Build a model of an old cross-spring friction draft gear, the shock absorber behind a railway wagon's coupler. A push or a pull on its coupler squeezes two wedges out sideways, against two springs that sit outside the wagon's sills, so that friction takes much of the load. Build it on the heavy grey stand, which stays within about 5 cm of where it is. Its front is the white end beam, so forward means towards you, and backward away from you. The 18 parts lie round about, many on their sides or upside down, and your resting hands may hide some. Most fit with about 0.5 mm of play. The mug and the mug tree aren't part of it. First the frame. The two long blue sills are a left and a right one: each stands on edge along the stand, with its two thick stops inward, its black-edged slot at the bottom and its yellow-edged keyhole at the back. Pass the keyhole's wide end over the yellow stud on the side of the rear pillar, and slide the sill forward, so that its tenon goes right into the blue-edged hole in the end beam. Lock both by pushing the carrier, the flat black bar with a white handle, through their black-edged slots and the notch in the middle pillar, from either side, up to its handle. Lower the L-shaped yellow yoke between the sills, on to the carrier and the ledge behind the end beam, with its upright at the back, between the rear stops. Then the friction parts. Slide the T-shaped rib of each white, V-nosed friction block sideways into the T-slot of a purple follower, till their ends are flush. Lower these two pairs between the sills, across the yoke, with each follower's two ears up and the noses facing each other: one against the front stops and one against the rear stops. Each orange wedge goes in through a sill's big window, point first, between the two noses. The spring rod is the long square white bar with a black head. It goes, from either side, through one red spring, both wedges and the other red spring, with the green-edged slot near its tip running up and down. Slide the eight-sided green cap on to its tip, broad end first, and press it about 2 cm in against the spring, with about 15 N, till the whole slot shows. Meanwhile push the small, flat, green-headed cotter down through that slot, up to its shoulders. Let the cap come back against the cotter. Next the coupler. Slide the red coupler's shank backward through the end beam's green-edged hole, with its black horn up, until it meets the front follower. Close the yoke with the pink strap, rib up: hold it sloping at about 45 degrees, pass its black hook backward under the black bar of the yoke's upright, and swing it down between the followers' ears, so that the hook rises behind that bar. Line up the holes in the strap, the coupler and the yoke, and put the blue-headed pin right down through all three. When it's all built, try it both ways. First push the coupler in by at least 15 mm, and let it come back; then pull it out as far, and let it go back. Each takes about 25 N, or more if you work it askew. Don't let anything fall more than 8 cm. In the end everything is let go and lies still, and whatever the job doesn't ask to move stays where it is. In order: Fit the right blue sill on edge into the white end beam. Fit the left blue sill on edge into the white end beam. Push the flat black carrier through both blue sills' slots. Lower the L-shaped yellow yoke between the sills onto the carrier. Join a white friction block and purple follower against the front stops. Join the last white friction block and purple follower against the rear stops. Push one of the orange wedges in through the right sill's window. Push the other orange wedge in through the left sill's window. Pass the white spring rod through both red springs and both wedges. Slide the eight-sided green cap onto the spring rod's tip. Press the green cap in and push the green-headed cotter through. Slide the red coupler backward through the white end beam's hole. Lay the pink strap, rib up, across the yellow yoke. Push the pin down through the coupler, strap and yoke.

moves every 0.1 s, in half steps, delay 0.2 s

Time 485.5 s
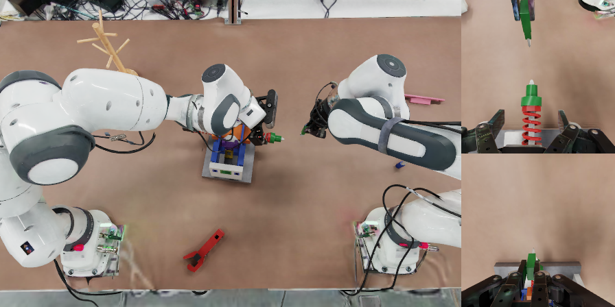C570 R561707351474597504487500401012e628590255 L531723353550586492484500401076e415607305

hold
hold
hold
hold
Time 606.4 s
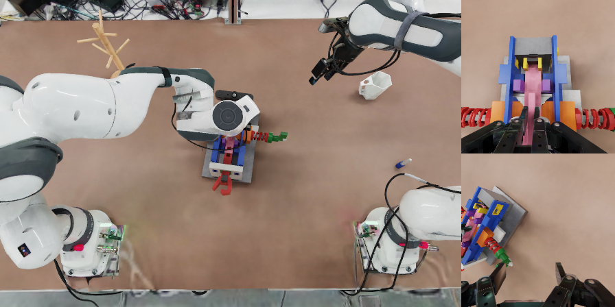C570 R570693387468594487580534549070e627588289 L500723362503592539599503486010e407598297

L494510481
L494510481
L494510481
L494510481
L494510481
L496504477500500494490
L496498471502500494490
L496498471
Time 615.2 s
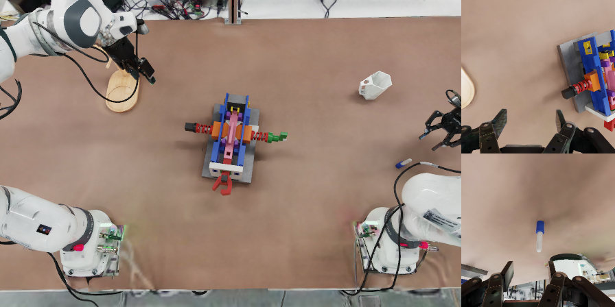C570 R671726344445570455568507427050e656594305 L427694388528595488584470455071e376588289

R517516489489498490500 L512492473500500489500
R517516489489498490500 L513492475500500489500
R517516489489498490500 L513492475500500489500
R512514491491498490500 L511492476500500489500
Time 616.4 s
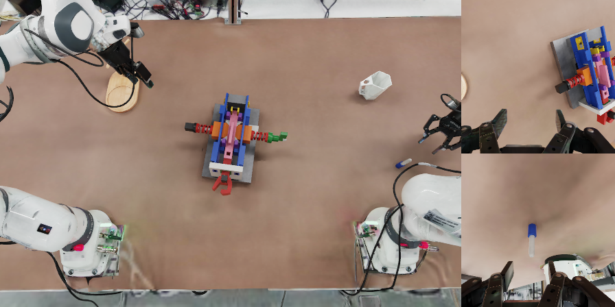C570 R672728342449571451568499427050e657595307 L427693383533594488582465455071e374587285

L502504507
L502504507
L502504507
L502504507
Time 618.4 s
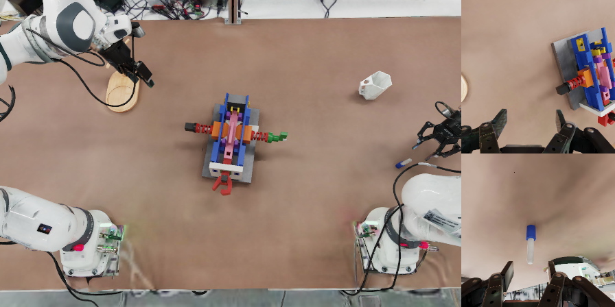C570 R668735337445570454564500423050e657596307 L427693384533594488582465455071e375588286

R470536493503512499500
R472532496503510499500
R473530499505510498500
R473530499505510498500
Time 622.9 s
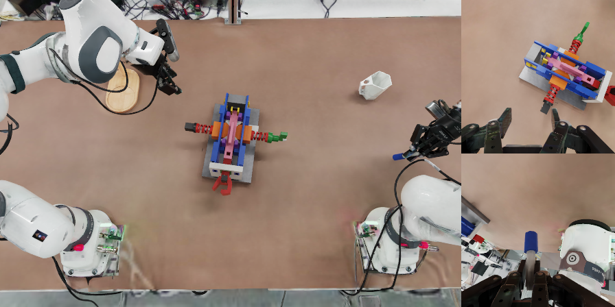C570 R635703324435557450575541449013e636586279 L458678374539592510528499404059e372587270

R347440476543450563490 L568462461567570516500
R349450483544452565490 L570460460566570518500
R350462492544454567490 L577458458565570522500
R352468497543456569490 L582454456566568522500
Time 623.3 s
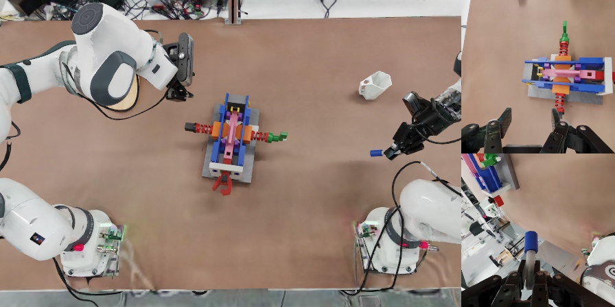C570 R612691321431548445566573481013e631587270 L471672369540589523493528404059e370587266

R354476504542458571490 L586456457560562522500
R355482511541460573490 L589458460554556522500
R358492520541464573490 L576480479542542518500
R358500533541466575490 L566498499533532514500
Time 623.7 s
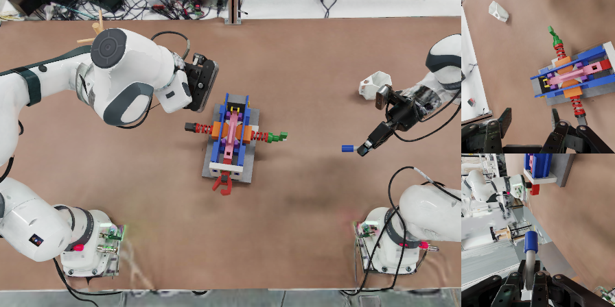C570 R589686321429538441537592513013e631587271 L484666362540584536460551424059e371587264

R357504541541468575490 L551520519521520508500
R355506547541470575490 L540532532513512505500
R352508554540474577490 L528526529508506501500
R348508559542476577490 L521516523506504500500
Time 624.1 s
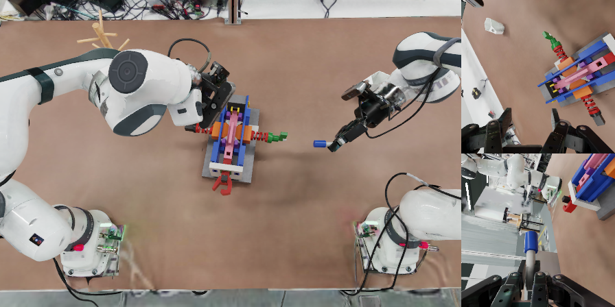C570 R565684325427523436492591542013e630587284 L492665360540581542446558439059e374587265

R346508567541480579490 L516504514507504498500
R341508574541482579490 L514496509507504498500
R340510586541486579490 L511494506507504498500
R338512598540488577490 L511496506506504500500
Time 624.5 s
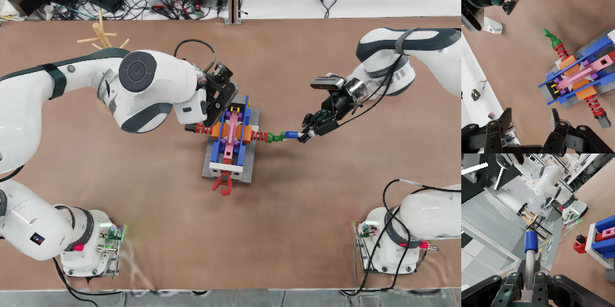C570 R546683332427512433459571557013e628591301 L493668362540582542445558440059e376587268

R347512616539492574490 L509498505
R352512631535494573490 L507500505
R371514632530496562490e446632640 L505502504
R387514629523498553490e446634623
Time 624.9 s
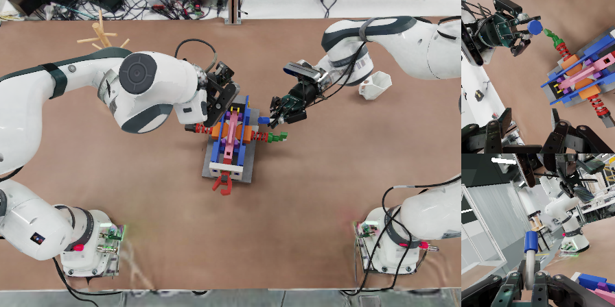C570 R523683344429500430435536567013e623601321 L494667362541580543444559442059e377587268

R410516605517498540490
R428512585512496532490
R448510562509496522490
R459508547506496517490
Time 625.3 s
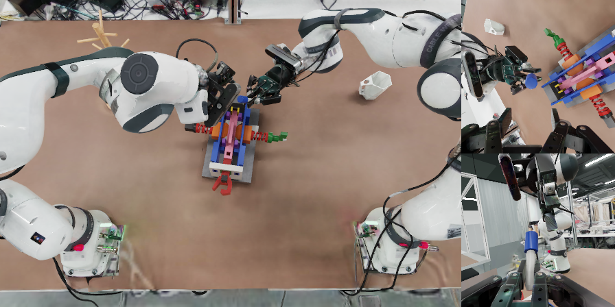C570 R506683363429490430429507570013e617618338 L495668363541580543444560443059e377587268

R475508527504496512490
R485508512502496507490
R493508502
R495508496
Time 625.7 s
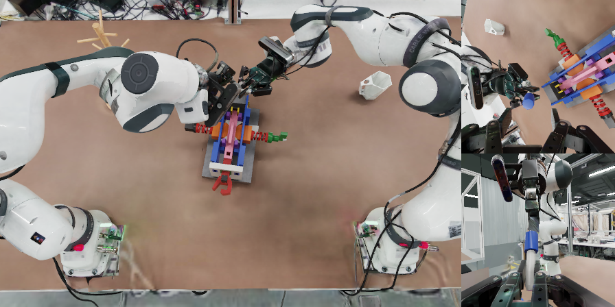C570 R502683369430488430429501571013e615625343 L495667363541580543444560442059e377587268

R496508494
R496510494
R498510495
R499510497
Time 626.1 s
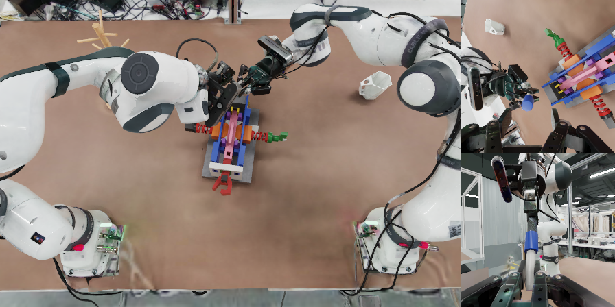C570 R502683370430487429429500570013e614626343 L495667363541580543444560442059e377587268

R500508500
R501504503
hold
hold
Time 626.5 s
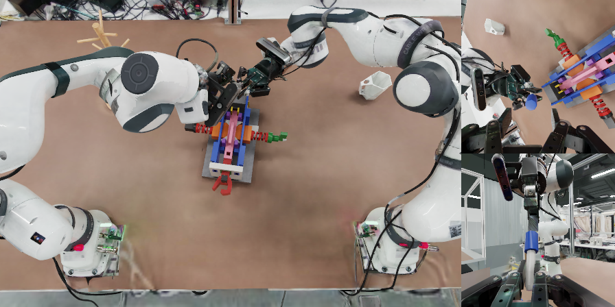C570 R501685369431487428428500569013e613627344 L495667363541580543444560442059e377587268

hold
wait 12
L509512510
L520524522
L526534529
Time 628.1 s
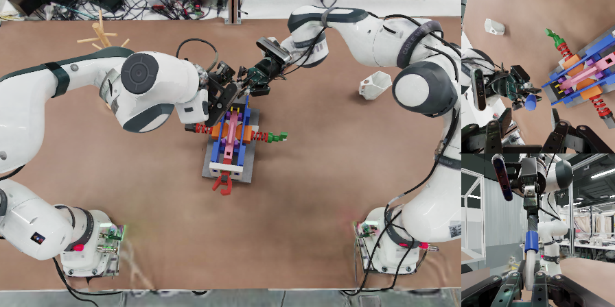C570 R501685370431487428428500569012e613628344 L495667363541580543444560442059e378587269

L531540533
L534538534
L533534531
L530528528
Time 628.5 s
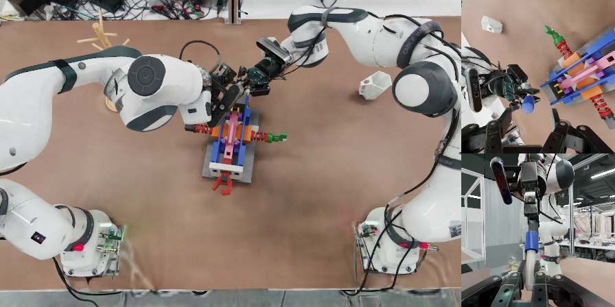C570 R501685370431487428428500569012e613628344 L496672365540581544443559442059e380587272

L527522525
L526518522
L525516520
L523514519
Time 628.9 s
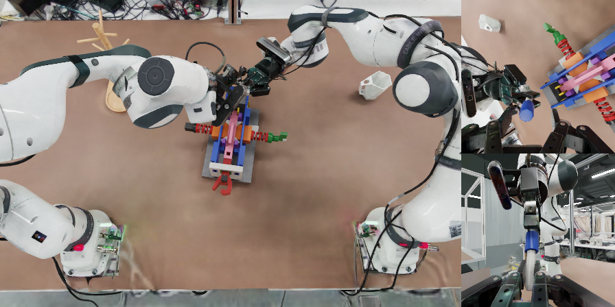C570 R501684369431487428428500569012e613628344 L498676367540581543443559442059e382587276

L521514518
L519510518498500495495
L518508515498500495494
L517506513500502496489
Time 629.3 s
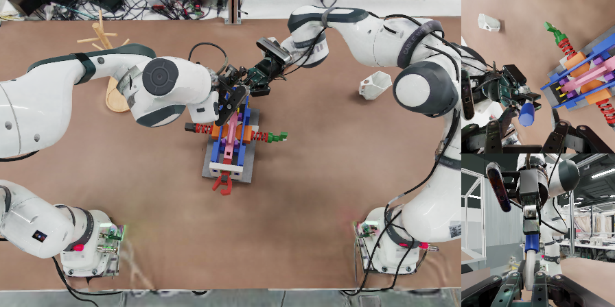C570 R501684369431487428428500569012e613627344 L499677368539581543443559442059e384587278

L515504512500502496493
L513502511499502497489
L513502511499502497494
L512502509499502497489
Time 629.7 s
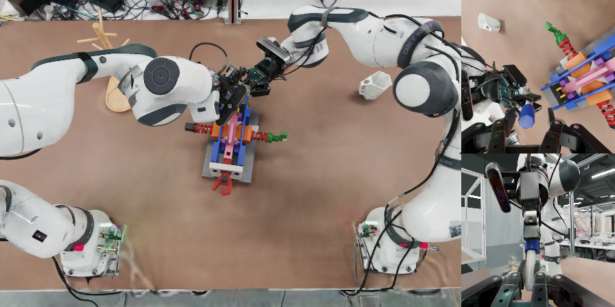C570 R501684369431487428428500569012e613627344 L500678369540581543444559442047e384588279

L509502505499502497494
L506502502500502500460
L502500501500502500464
L501498498500502500465
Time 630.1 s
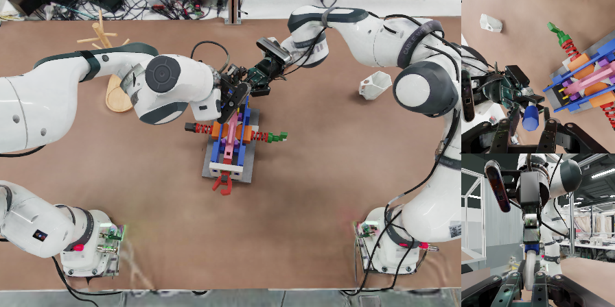C570 R501684369431487428428500569012e613627344 L501678370541581543445559441036e385588281

L499496497500500500479
L497496497500500500479
L497496497500500500479
L497498497
L497498497
L497498497
L497498497
L497498497
L497498497
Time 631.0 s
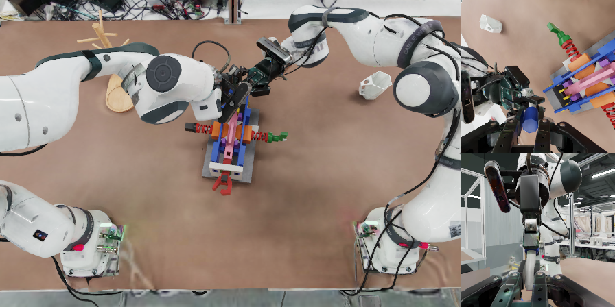C570 R501684369431487428428500569012e613627344 L502679370541581542444559442021e386588281

L497498497
L497498497
L497498497
L497498497
L497498497
L497498497
L497498497
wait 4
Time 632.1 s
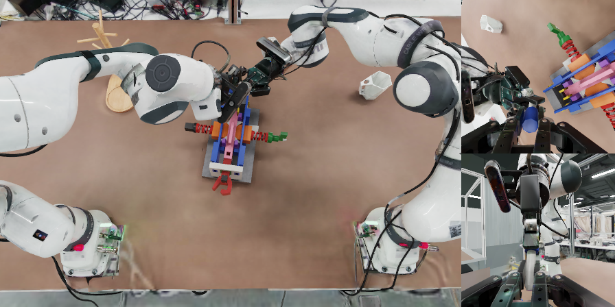C570 R501684369432487428428500569012e613627344 L502678370541581542444559442021e385588281

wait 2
R502500501500500500516
R503498499500500500516
R513500511500500500516
R525498520499500502508
R541498534 L497506501
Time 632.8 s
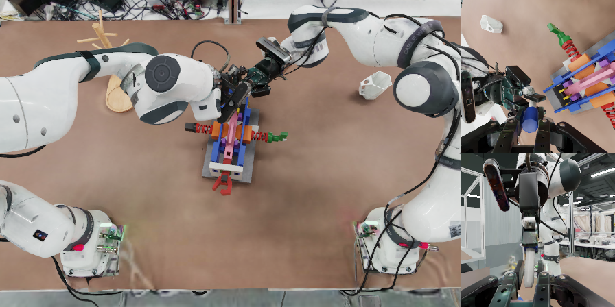C570 R501685370431488429428500570028e614627344 L502677370542580543444560442021e385588280

R553500547 L499510502
R575502562502498488500 L499508504
R593504572508498473500 L500506504
R606502558513500454540 L513506499496494499490
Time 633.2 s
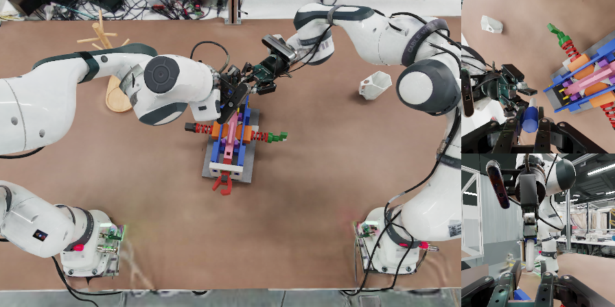C570 R506687375429491430430501571028e616627344 L501678369541580543444559442021e385588280

R614494538520504439540 L525506494492490497490
R610486513524508430540 L545510487487482495490
R602482495528514425528 L564510483481476493490
R597484480528520425516 L589512479474462490490
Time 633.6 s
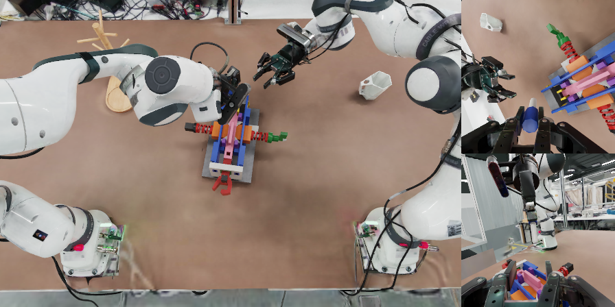C570 R522692386428512432433513573048e621622342 L501679368540581542447558438021e385588280

R593490472528524425500 L606514479466452489490
R595496469529528427500 L613520476460440487490
R594498471528530429500 L616524474456432486490
R598500472529534432500 L605532470457426489490
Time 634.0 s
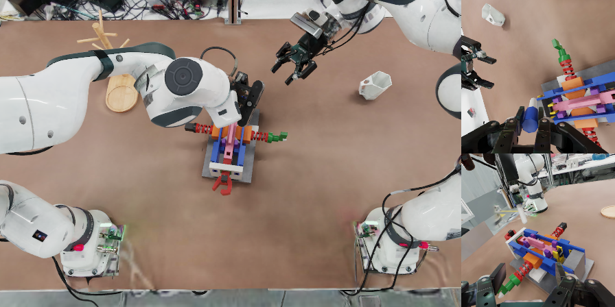C570 R538691389433550445450525583070e623605326 L509680362535586538464550421021e389589284

R601500473530536436500 L592538465459424489490
R595500473528534446500 L570544460460422492490
R591498474525530454500 L551546455462420493490
R578498473519524465500 L525546454465418496490
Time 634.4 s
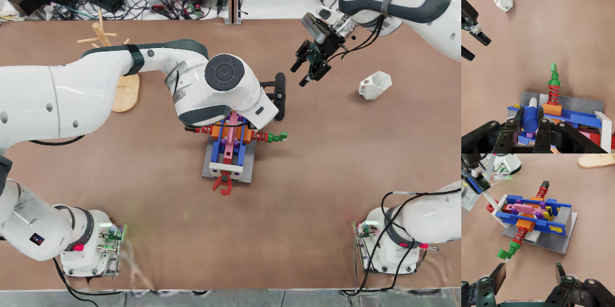C570 R553693390450580467476524594070e625593308 L521684353528592528501529404021e396592291

R568500476514520473500 L507546451465416498490
R554500479509516482500 L485542454467414498490
R545500482505512487500 L470538459466414500490
R528500482501506492500 L450534469470412502490
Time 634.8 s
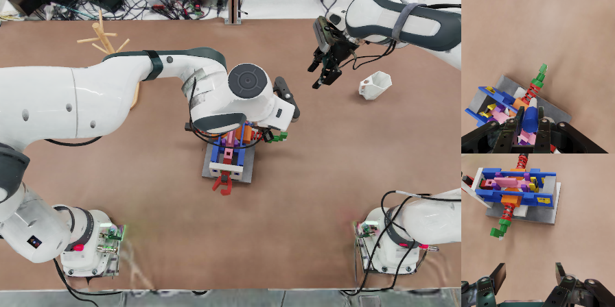C570 R565693389464592484494515599070e628589294 L522691344519596520542511410021e401595294

R513496483 L432532477471412504490
R502496484 L410528484476410508490
R499494487 L395520489477410511490
R497494486 L390522492483418511490
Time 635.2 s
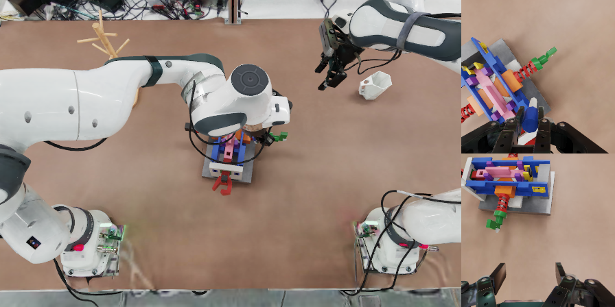C570 R570694388467594488499512599070e629588290 L516697337511599509577498436021e401594294

R497494486 L392528492485424512490
R497494486 L416544497490444509490
R499494487 L441556499495460507490
R499494487 L466556505499476504490
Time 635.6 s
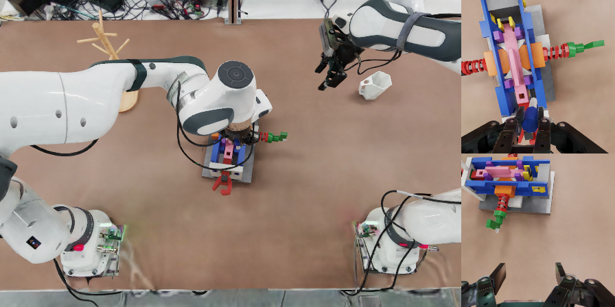C570 R570694388467594488499512599070e629588290 L502701335502600501596498473021e397592291

R501496492 L489552507501486498490
R501498496 L500536511501494496490
L506524513
L509514516
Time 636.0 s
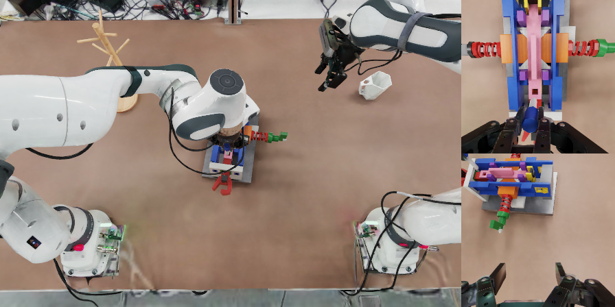C570 R570693387467594487498513599070e629588289 L495708333499600499599501485021e396592290

L509510516
L511508517
L511508517
L508508514
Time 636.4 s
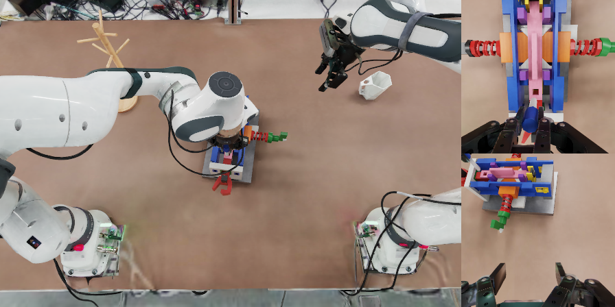C570 R570693387467594486498514599070e629588289 L495709333499600499599501485021e396592290

L505508510
L504506506
L503502503
hold
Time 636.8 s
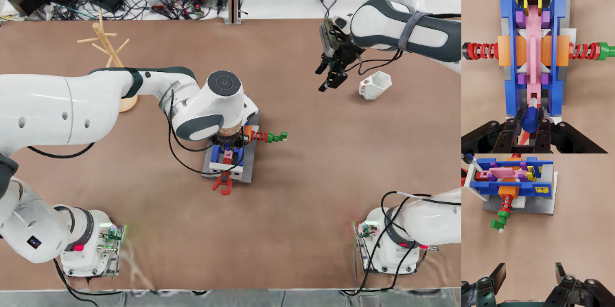C570 R570693387467594486498514599070e629588289 L496711335500600499599499486021e396592291

L501496503
L501496503
L501496503
L501496503
L501496503
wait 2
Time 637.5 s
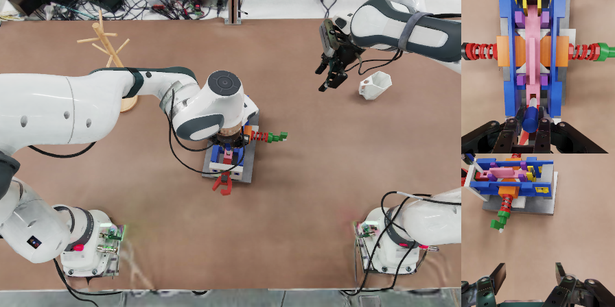C570 R570693387467594486498514599070e629588289 L496711335501600499599499486021e397592291

hold
hold
hold
hold
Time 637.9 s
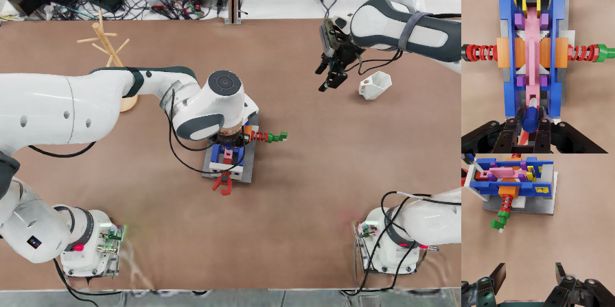C570 R570693387467594486498514599070e629588289 L496710335501600500599499486021e397592291

L497502497499508502490
L497506497499516502490
L497508497499524504490
L499510497497530503490
L498512499497532503490
L500512500496530500490
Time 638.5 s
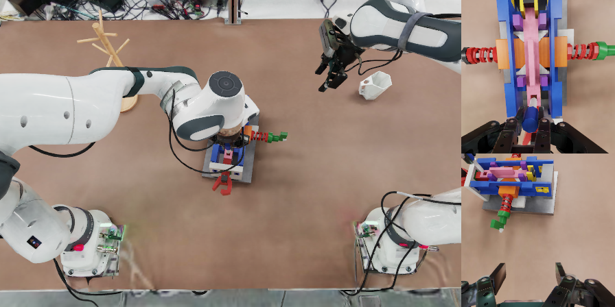C570 R570693387467594486498514599070e629588289 L496711335500600500598500481021e397592291

L502510501496526500490
L502508501496520500490
L502504501497514501490
L501502503498510499490
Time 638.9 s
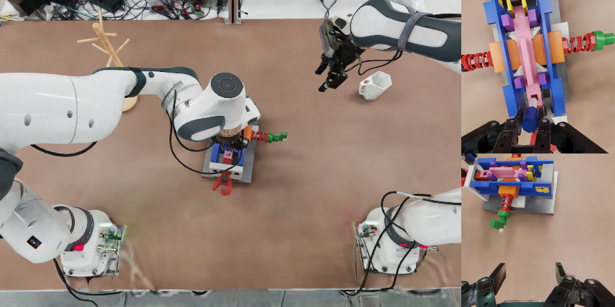C570 R570693387467594486498514599070e629588289 L495712335499600500595501469021e397593292

L500502500498508499490
L500502500498508499490
L500502500498506499490
hold
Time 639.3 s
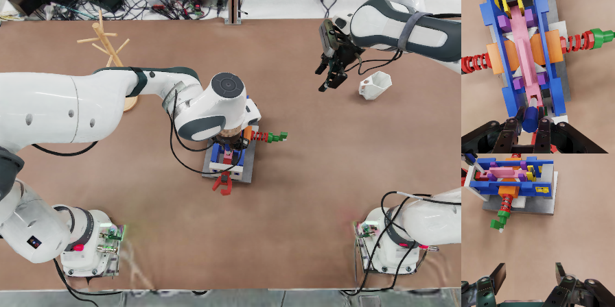C570 R570693387467594486498514599070e629588289 L495712335499600500594501467021e398593292

hold
hold
hold
hold
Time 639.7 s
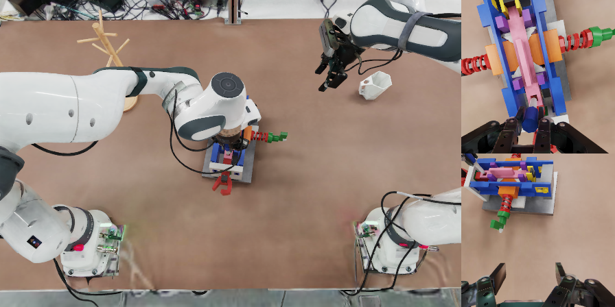C570 R570693387467594486498514599070e629588289 L495712335499600500593501464021e398593293

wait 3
L503500499498500499490
L501502498
hold
L501504498
L501504498
L501504498
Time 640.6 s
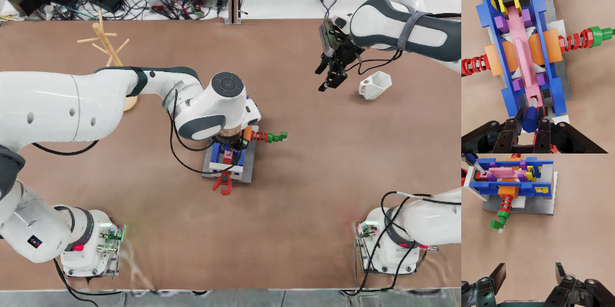C570 R570693387467594486498514599070e629588290 L495713335499600499593501464021e398593293

L501504498
hold
hold
hold
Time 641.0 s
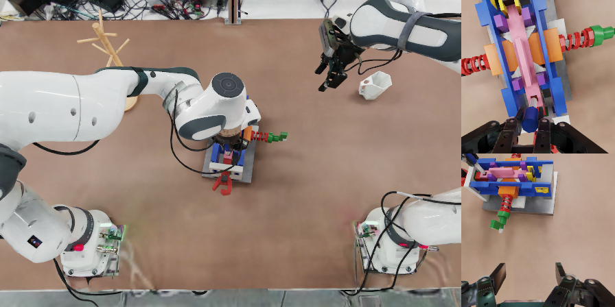C570 R570693387467594486498514599070e629588290 L495713335498600499593501464021e398593293

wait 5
L502502501
L502506501
L502508501499504502490
L502510501500506504490
L501512503497504503490
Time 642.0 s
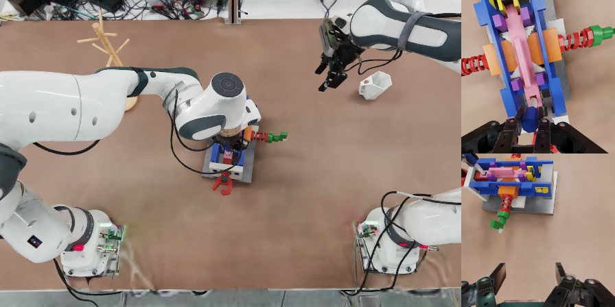C570 R570693387467594486498514599070e629588290 L495714335499600498593501464021e398593293

L500512504495502502490
L497512503496500499490
L497510501498496495490
L498510499501494496490
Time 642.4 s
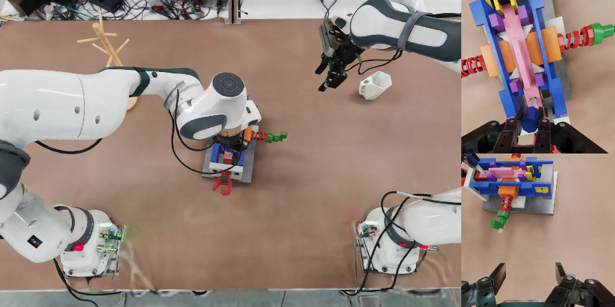C570 R570693387467594486498514599070e629588290 L496715335499600497593500462021e399594294

L497510497506494496490
L498510495508494501490
L500510494509494503490
L500510496507496505490
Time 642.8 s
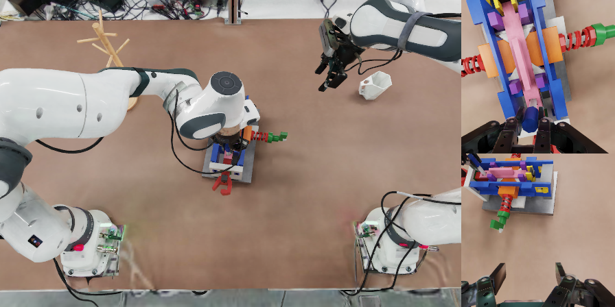C570 R570693387467594486498514599070e629588290 L496716336500600496593499463021e399594295

L501512496504498508490
L501516498502500505490
L500516500499502504490
L497516501500504500490
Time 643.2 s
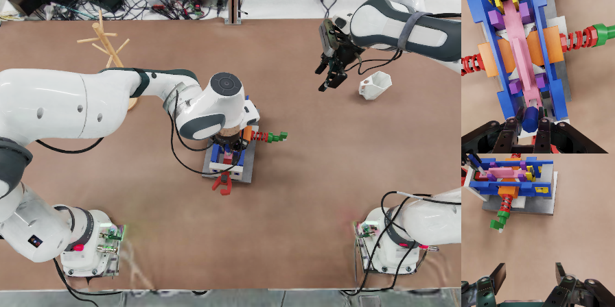C570 R570693387467594486498514599070e629588290 L495717335500600496594499465021e399594295

L497514501503506497490
L498512499505504498490
L499512497509502499490
L499516497508500501490
